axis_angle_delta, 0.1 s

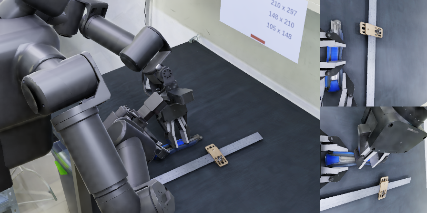R 331 -117 21, 64 -6 -77, -10 -99 0, 36. L 392 -129 31, -3 -50 -87, -100 9 -2, 31. Camera -327 -981 1020, 48 63 -61, 80 -60 0

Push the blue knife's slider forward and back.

right position: 0.1 -0.2 -0.1; rotation: -0.85 0.36 -0.37 0.4; gripper: 2.0
left position: -0.9 -0.1 0.0; rotation: -0.08 0.88 -0.46 0.9; gripper: 2.8
